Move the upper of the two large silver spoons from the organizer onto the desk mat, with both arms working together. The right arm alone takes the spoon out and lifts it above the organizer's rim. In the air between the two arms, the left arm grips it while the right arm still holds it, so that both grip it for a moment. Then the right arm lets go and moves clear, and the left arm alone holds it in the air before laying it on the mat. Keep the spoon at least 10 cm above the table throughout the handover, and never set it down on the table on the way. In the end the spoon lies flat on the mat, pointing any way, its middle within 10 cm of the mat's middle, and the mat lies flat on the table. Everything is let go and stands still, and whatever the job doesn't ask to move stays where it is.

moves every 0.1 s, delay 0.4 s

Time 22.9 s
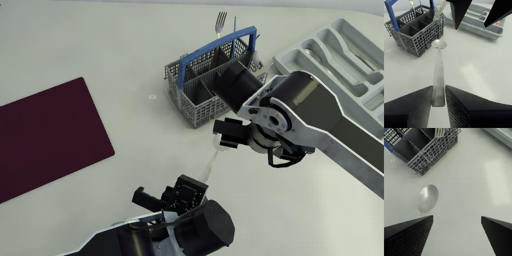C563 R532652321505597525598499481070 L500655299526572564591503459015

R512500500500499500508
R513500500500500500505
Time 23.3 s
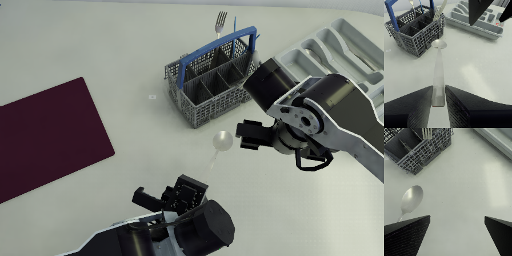C563 R538652320505597525599499484075 L500655299526572564591503459015

R509500500501500500508
R509500500501500500508
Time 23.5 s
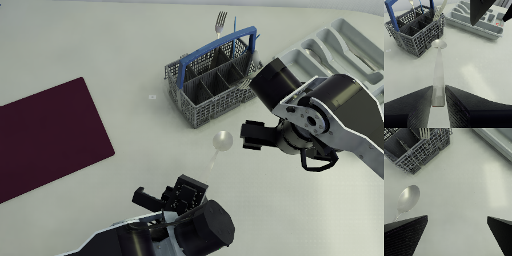C563 R540652320505597525599499485080 L500655299526572564591503459015

R509500500500500500505
R507500501
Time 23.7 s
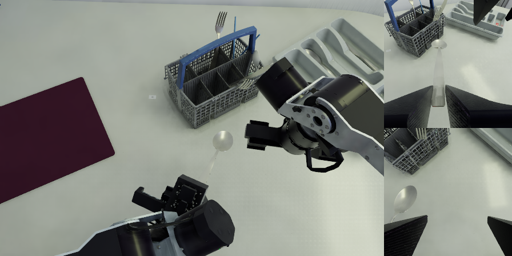C563 R542652320505597525599499485082 L500655299526572564591503459015

R504500501
R502501500
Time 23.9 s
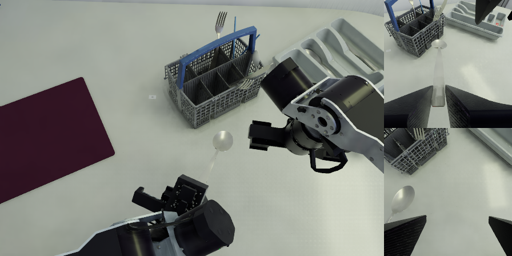C563 R543652320505597525599499485087 L500655299526572564591503459015

hold
R502501500
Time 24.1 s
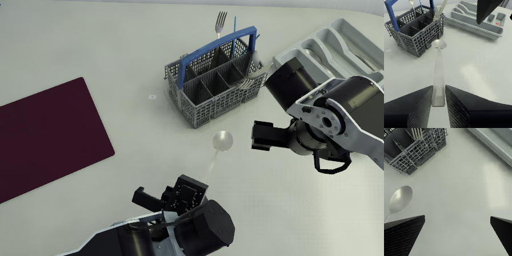C563 R544652320505597525599499485087 L500655299526572564591503459015

hold
hold
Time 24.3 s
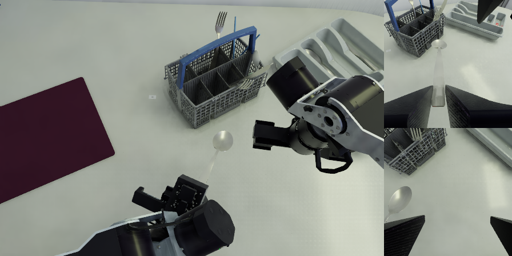C563 R544652320505597525599499485087 L500655299526572564591503459015

hold
hold
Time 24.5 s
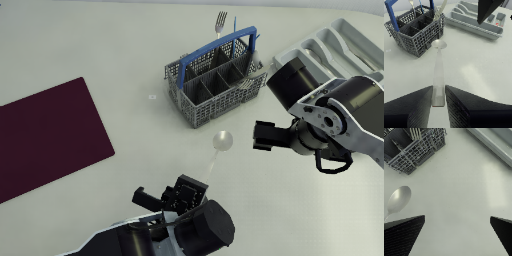C563 R544652320505597525599499485087 L500655299526572564591503459015

L493499498
L488499496
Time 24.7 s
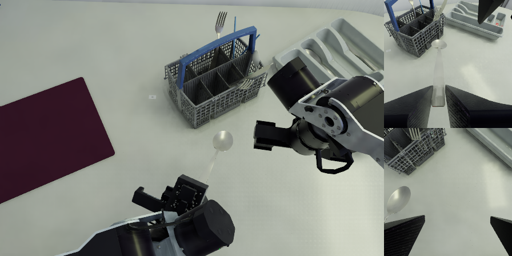C563 R545652320505597525599499485087 L500655299526572564591503459015

L475498493500498500490
L466498491501497500490
L461497492502495499490
L460497496503492499490
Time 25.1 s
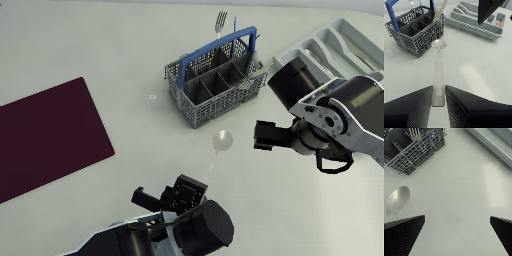C563 R545652320505597525599499485087 L499655299527572564591502459015

L460498499504491499490
L460500501504490499490
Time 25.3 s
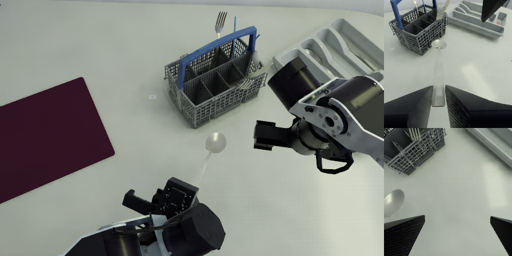C563 R545652320505597525599499485087 L493655297525573564592503460015

L460501504504490499490
L459502506504489499490
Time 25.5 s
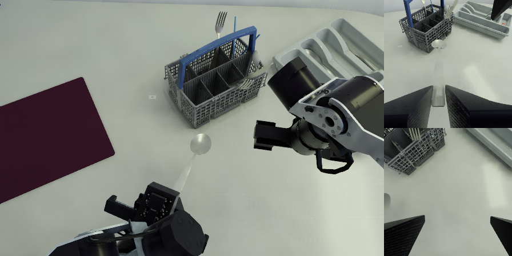C563 R545652320505597525599499485087 L486654296522571566594503465015

L459504509504489499490
L460505510504489499490
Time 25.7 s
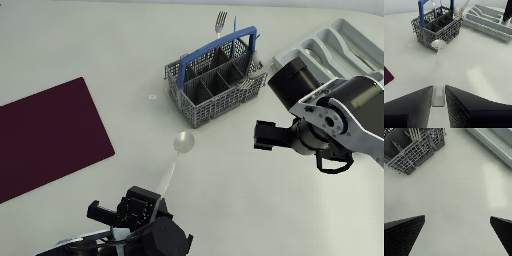C563 R545652320505597525599499485087 L479654296519570569596503471015

L460507512504489499490
L462507513504489499490
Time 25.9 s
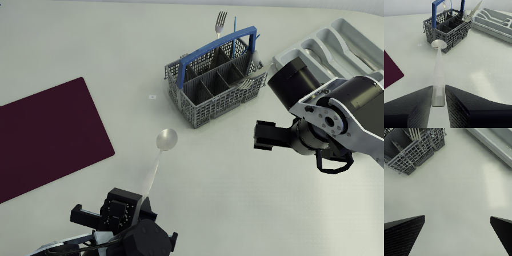C563 R545652320505597525599499485087 L472654297515568572597503477015

L462509514504489498490
L463510515504489498490
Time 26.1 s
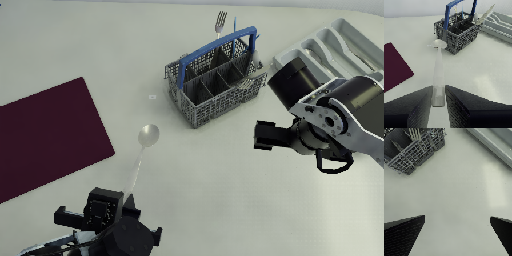C563 R545652320505597525599499485087 L464655298510567574599504483015

L462511516504488498490
L462512517504488498490
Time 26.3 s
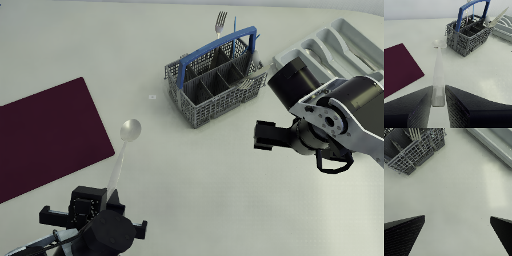C563 R545652320505597525599499485087 L457656301505564576599505490015

L463514517504488498490
L463515517504487499490
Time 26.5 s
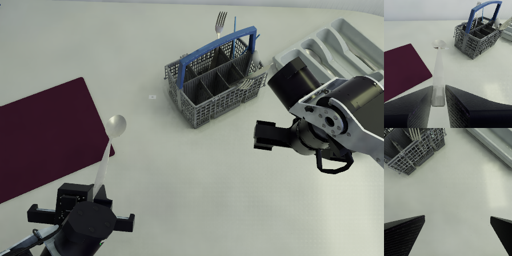C563 R545652320505597525599499485087 L451658303501563578600505495015

L464517517503488500490
L465518517503489500490
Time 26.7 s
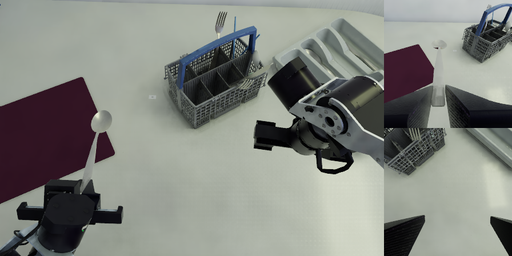C563 R545652320505597525599499485087 L445660306498561579600504500015

L466521517502489499490
L467523517501489499490
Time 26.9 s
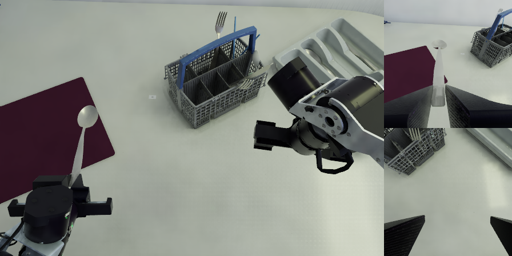C563 R545652320505597525599499485087 L439662310492558581600503507015

L468525517501489500490
L470526516501490500490
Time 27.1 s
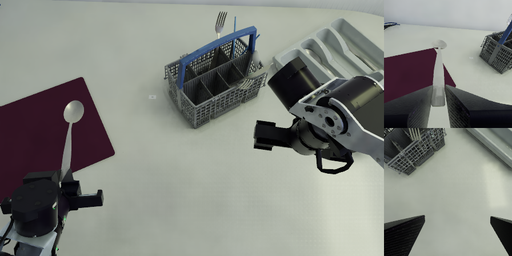C563 R545652320505597525599499485087 L433664313488556582599502513015

L472529515500491499490
L473531515499492499490
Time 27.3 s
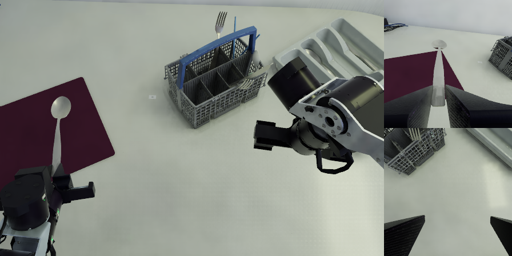C563 R545652320505597525599499485087 L427667317483554583598501520015

L474533515499494500490
L475535514498495500490
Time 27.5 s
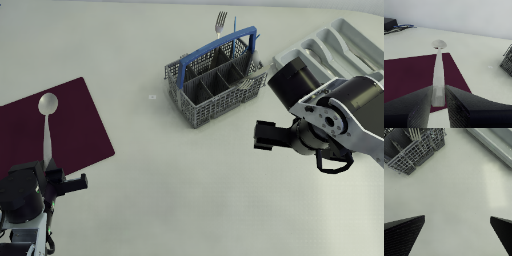C563 R545652320505597525599499485087 L422671321477551583597501526015

L477538512497496499490
L478539511496497499490
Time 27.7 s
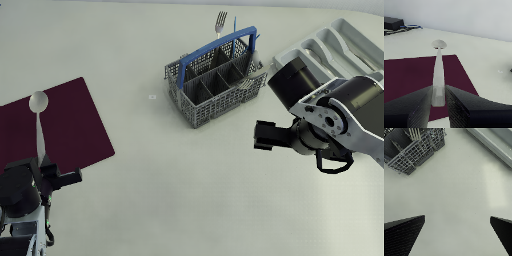C563 R545652320505597525599499485087 L417674324473549583595499531015

L480540510496499499490
L483539508496499499490
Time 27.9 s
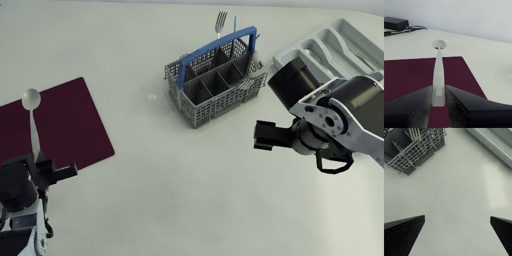C563 R545652320505597525599499485087 L412679328471548583594499534015

L488529504497499499490
L492525503497500499490
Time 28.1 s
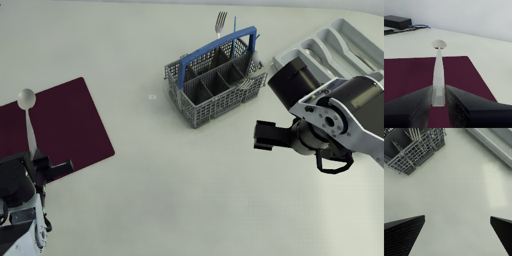C563 R545652320505597525599499485087 L408684331469548582594499535015

L494520503
L494518503
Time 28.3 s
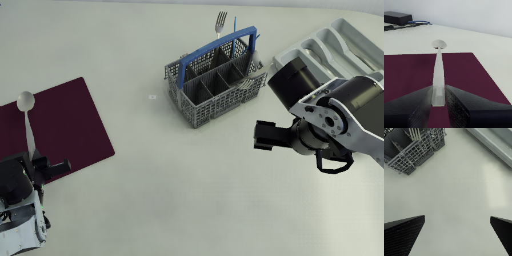C563 R545652320505597525599499485087 L405690333469549582594500535015

L496517501
L497514501
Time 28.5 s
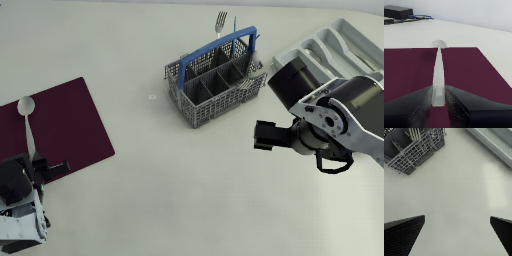C563 R545652320505597525599499485087 L403695333470550581594500535015

L498510500
L499508500
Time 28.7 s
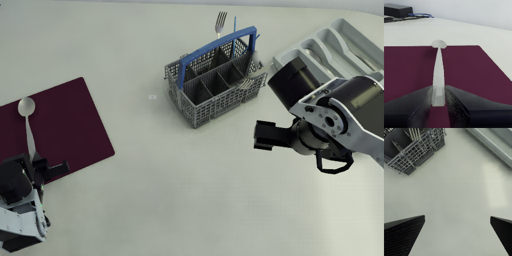C563 R545652320505597525599499485087 L402698334470551581594500535015

L499507499
L500506499
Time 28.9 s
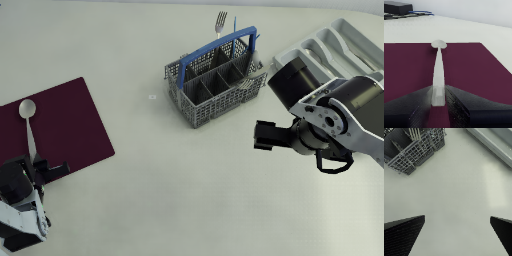C563 R545652320505597525599499485087 L402700334470551580593500536015

L500507499
L500508498
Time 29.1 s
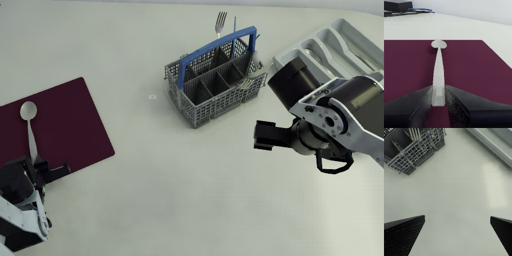C563 R545652320505597525599499485087 L402702334470551580593500536015

L501507497
L501506497
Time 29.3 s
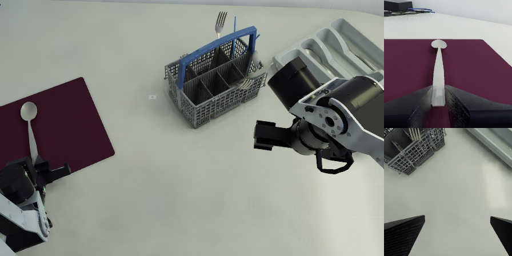C563 R545652320505597525599499485087 L402703334470551581593500536015

L501504498
L501504497
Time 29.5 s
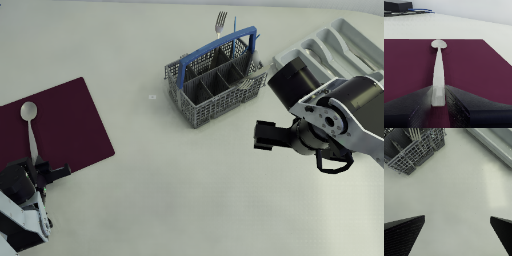C563 R545652320505597525599499485087 L401703335469550581593500535015

L501504497
L501503497
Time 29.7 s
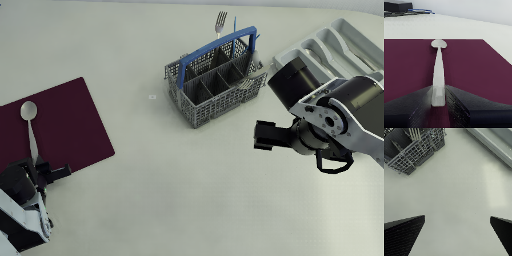C563 R545652320505597525599499485087 L401703335469550581593500535015

L501503498
L500503498
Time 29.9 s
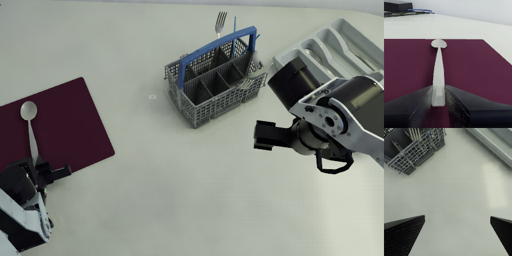C563 R545652320505597525599499485087 L401703335469550581593500535015

L500503498
L500502498
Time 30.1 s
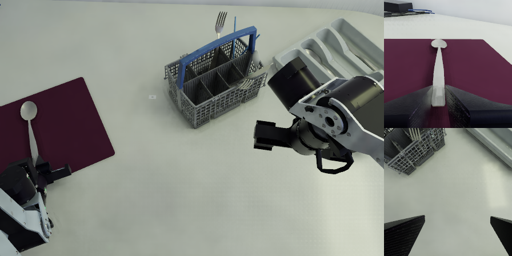C563 R545652320505597525599499485087 L401704335469550581594500535015

L501502498
L501502498
L500502499
L500502499
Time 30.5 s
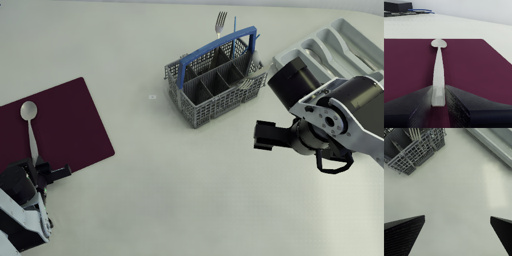C563 R545652320505597525599499485087 L401704335470550581594500535015

L500502499
L500501499
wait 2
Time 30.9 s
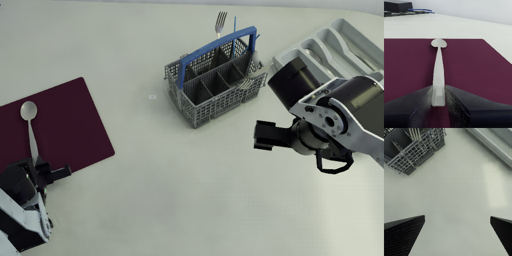C563 R545652320505597525599499485087 L401704335470550581594500535015

L500500499500499500531
L500500499500499500531
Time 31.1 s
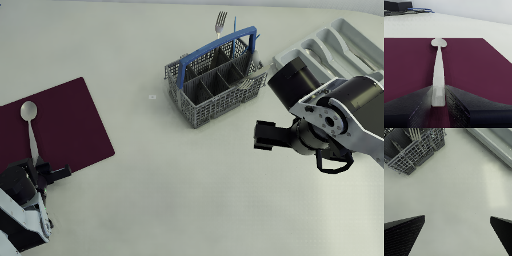C563 R545652320505597525599499485087 L401704335470550581594500535015

L500497502501500500524
L499494505503500501506
L499495504
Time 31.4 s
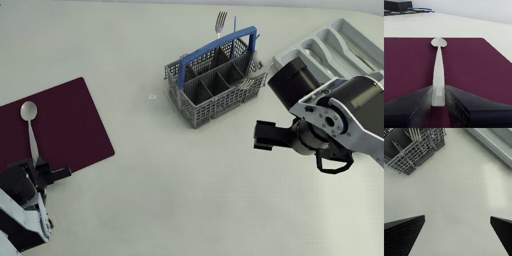C563 R545652320505597525599499485087 L402705334470552580594500535021

L499496503
L500498502
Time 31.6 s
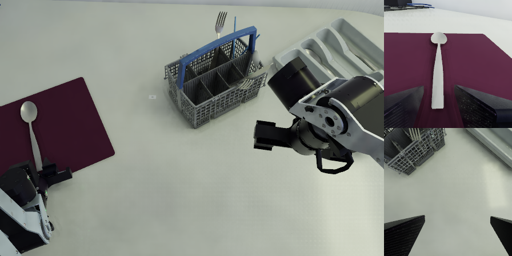C563 R545652320505597525599499485087 L402706333470553580594500535044

L501490498501500500509
L502482494501500500509
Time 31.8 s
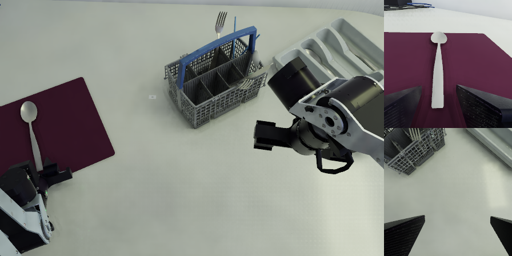C563 R545652320505597525599499485087 L402705333470552580594500535045

L505470489501500500514
L506462484501500500509
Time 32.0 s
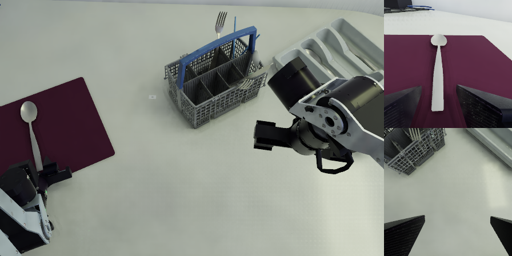C563 R545652320505597525599499485087 L402705334470551580594500535045

L506457485503500501514
L505457486504500502509
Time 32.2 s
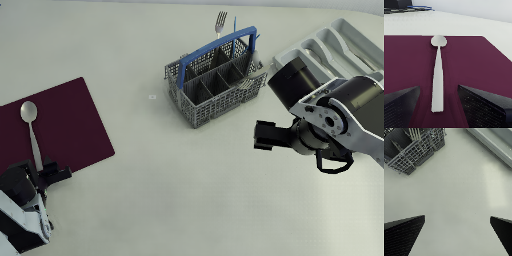C563 R545652320505597525599499485087 L402702332470552580594500535055

L504462488504500502514
L504465489504500501510
